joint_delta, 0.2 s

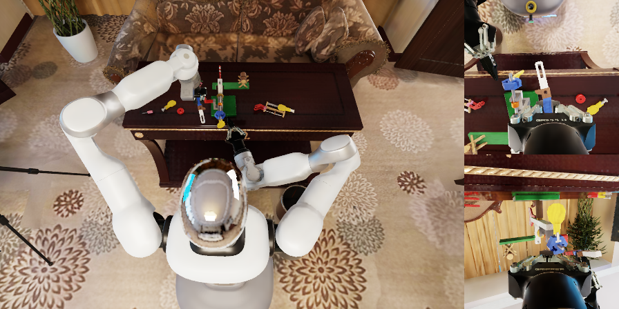R joints 23 55 -98 118 -122 -37 -73, 552 -2 124, 93 36 13, -36 93 3, 0. L joints -66 -62 92 -81 -8 -43 64, 590 125 172, 27 -5 -96, -1 100 -6, 17. Camera -162 -37 1054, 49 1 -87, 3 -100 1

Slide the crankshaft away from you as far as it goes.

R371528552415327500458500 L489512474437600516461483
